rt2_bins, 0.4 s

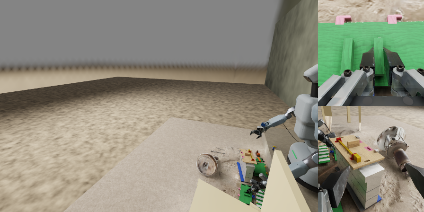R 383 -228 331, 45 86 -23, 89 -44 13, 79. L 420 379 27, 64 -5 -76, -6 -100 1, 12. Camera 602 1836 1219, 44 -86 -28, -89 -45 0

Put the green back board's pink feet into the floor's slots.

0 128 128 128 128 128 128 54 125 130 166 152 130 102 255
